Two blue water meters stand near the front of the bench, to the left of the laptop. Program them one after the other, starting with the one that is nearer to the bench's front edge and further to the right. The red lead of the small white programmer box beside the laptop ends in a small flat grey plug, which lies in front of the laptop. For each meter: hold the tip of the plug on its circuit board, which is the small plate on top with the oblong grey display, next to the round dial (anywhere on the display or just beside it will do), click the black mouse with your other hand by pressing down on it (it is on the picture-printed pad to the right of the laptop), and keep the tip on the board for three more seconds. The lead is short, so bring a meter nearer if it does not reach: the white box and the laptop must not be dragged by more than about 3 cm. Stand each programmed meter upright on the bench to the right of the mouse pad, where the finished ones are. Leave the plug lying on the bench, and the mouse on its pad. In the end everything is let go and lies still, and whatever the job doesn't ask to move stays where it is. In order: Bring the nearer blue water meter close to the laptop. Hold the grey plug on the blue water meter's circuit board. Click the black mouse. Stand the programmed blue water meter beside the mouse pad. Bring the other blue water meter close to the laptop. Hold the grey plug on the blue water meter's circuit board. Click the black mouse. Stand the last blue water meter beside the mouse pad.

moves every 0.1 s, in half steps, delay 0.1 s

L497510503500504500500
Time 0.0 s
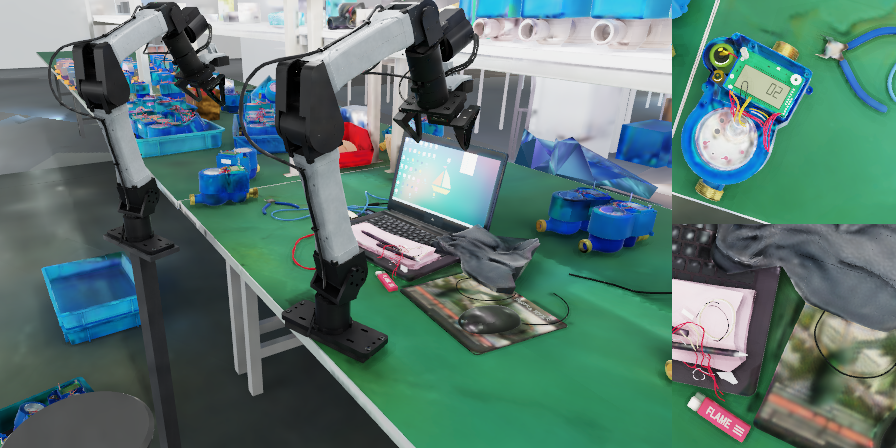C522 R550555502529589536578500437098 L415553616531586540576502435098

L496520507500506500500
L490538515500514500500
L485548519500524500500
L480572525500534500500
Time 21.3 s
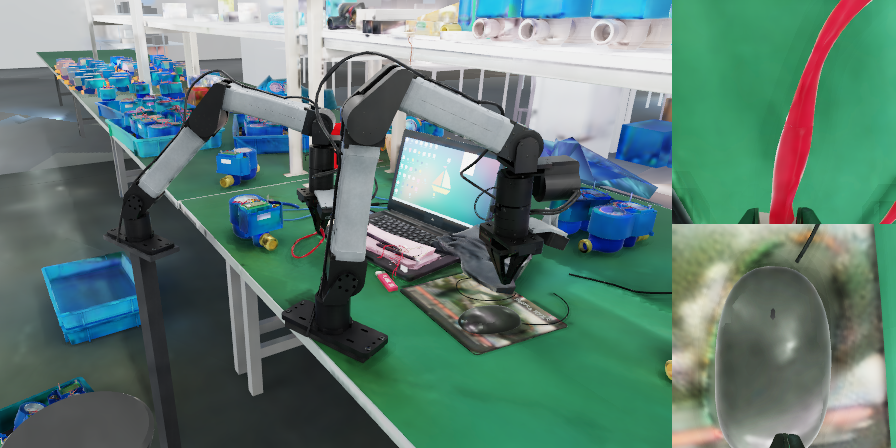C522 R576609464504600502527501404000 L489613544500600496406499465012

R483544505495502513500 L422384525479506490490
R479536504497500511500 L412406526479506492490
R480530502496500510500 L407420525479506492490
R479524501496500510500 L402442524479506492490
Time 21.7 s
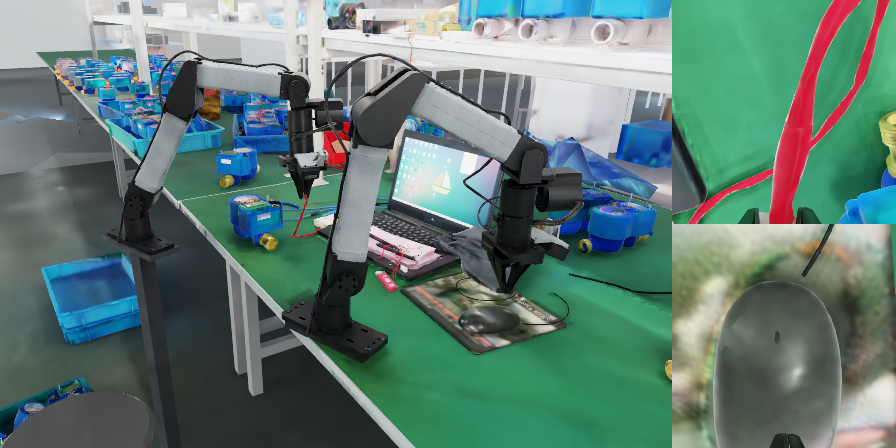C522 R576613464501600501526501404000 L479596550505599488406501465012

R479522501497500508500 L399458524480508494490
R479520501497500508500 L396480524480508494490
R479518501497500508500 L400494523482508492490
R479518501497500508500 L415500518485508493490
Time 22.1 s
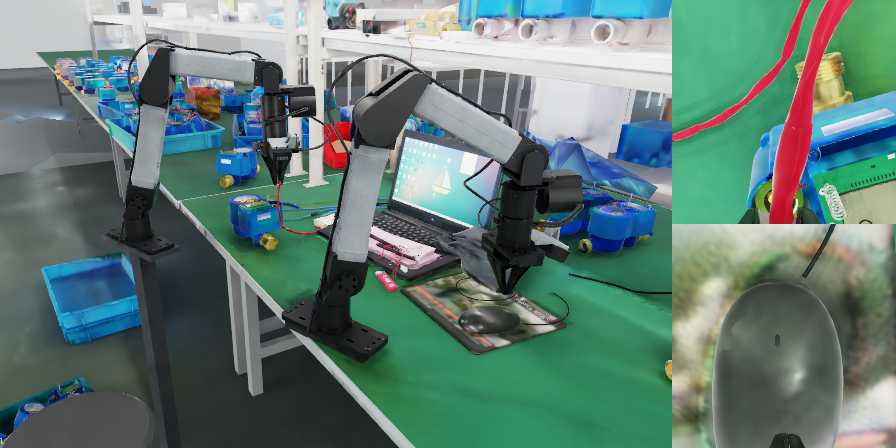C522 R576614464501600501526501403000 L463591555506598481406499465012

R479518501497500508500 L429500512487508493490
R482514501497500506500 L449500504487508493490
R489508500 L460500502490508493490
R494504500 L475498497492506494490
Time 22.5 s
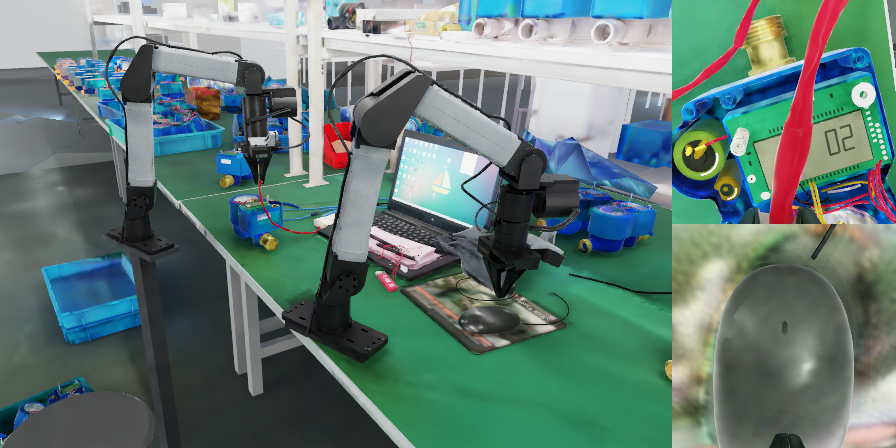C522 R574616465497600500526501404000 L453592559506597476406498466012

L483496494494504494490
L486496494494504494490
L486496494494502494490
L487496493494502494490
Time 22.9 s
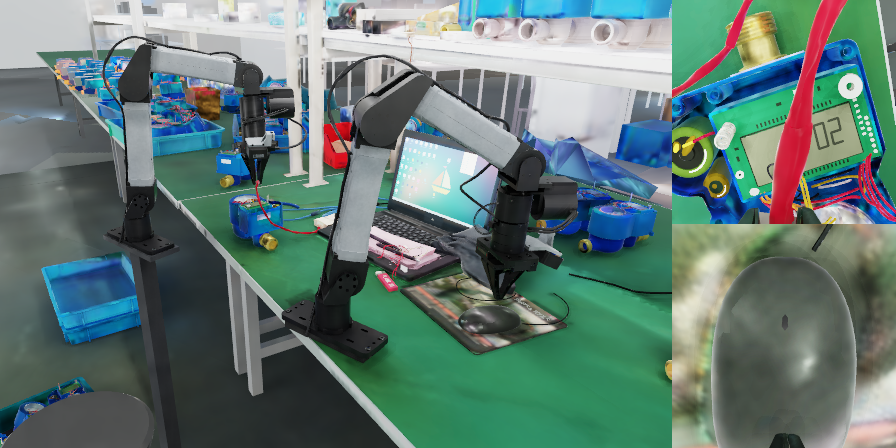C522 R574617464497600499526500403000 L452592559506597476405498468012

L487494493494502494490
L490494496496502496490
L494496497
hold
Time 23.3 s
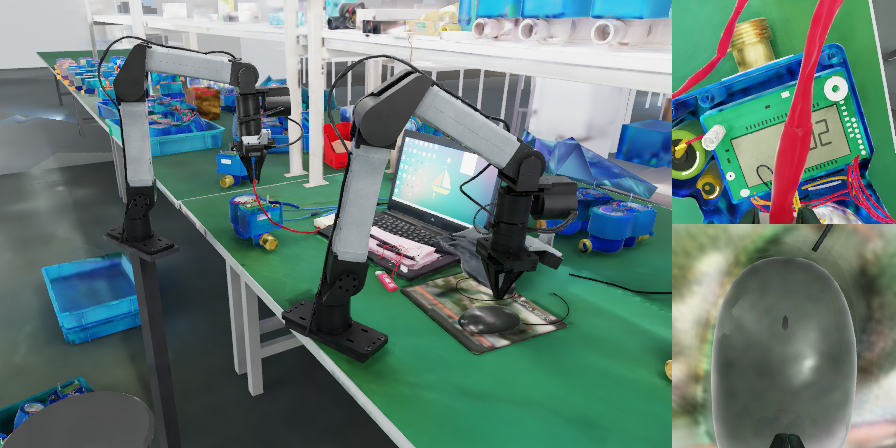C522 R573617465497600499526500403000 L450591559509596474405500468012

hold
hold
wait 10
L502504496493498498490
L502508490487498495490
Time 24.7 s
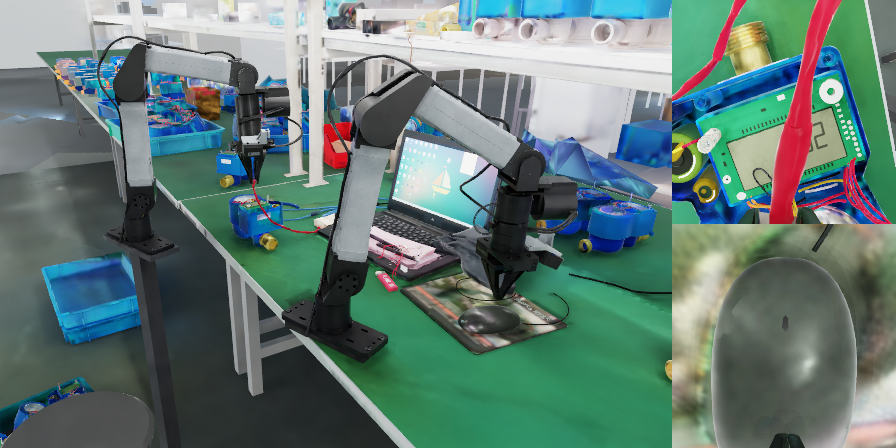C522 R574617465497600499526500403000 L450591558509596473405500469012

L503508486485500495490
L502506482480502494490
L505506479479502492490
L503506480479502492490
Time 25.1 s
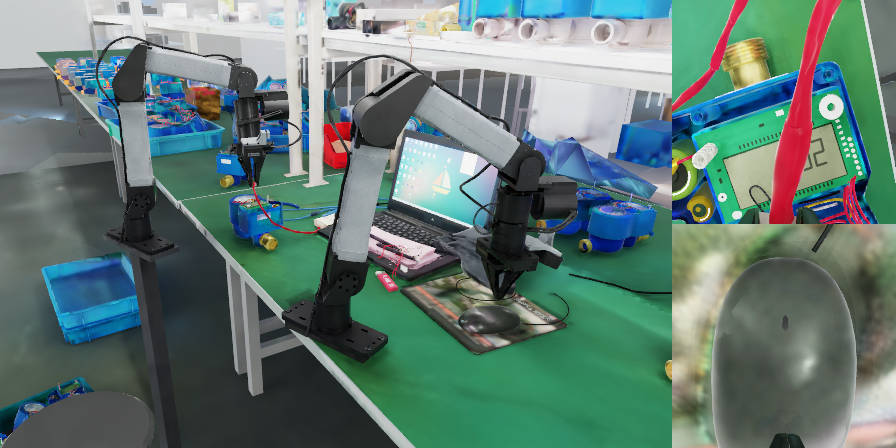C522 R574617465497600499526500403000 L450593557511594467406499467012

L505506479479502492490
L506506478476502492490
L505504479479502492490
L503504477479502492490
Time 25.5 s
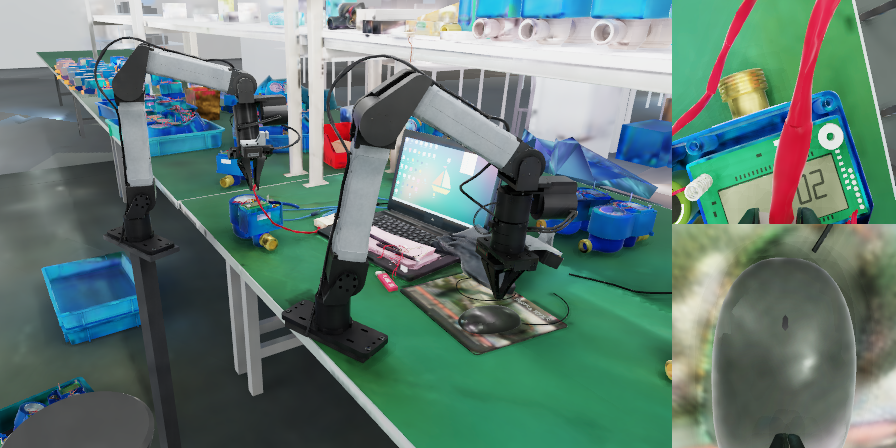C522 R574617465497600499526500403000 L450595555514590458406499467012

L505504476478504491490
L505502479479504492490
L505502479478502491490
L506506478475502491490
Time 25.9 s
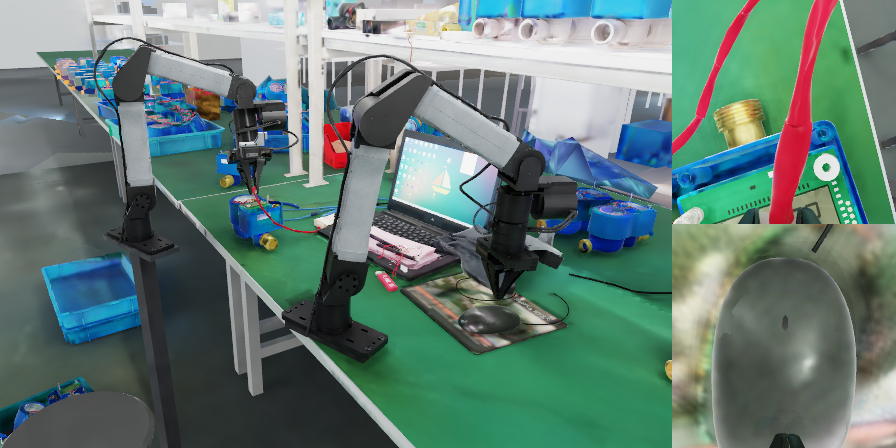C522 R574617465497600499526500403000 L451596553517585450406500467012

L503506477476502492490
L505504476478502494490
L506506478478502494490
L505506482480502494490
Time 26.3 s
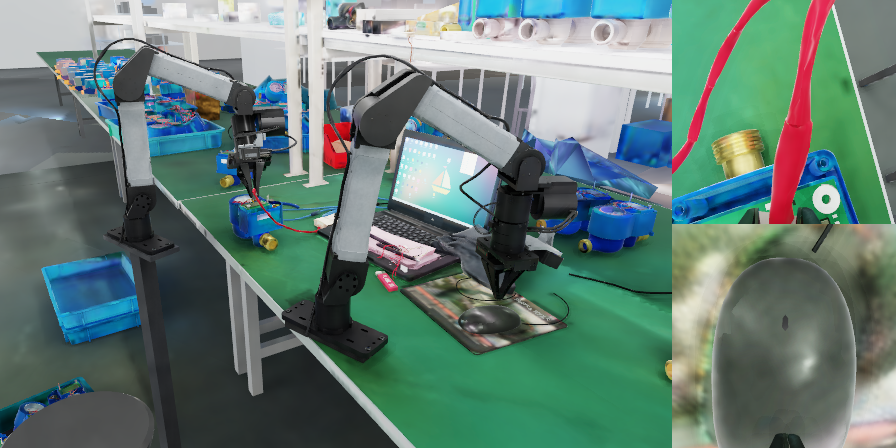C522 R574617465497600499526500403000 L451597551520579442406500467012

L503510486485502495490
L503514489490502498490
L503514492492502500490
L502518493493502501490
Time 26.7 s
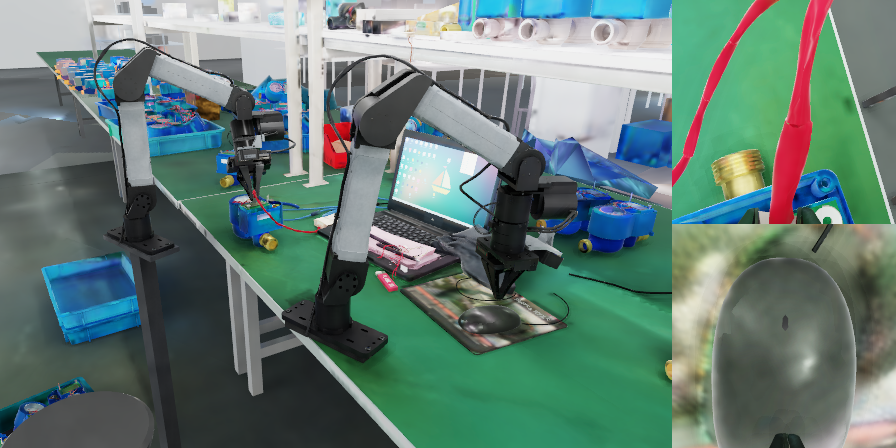C522 R574617465497600499526500403000 L451599550522575438406501467012

L502522493494502503490
L503522494
L502524496496502504490
L502526496496502504490
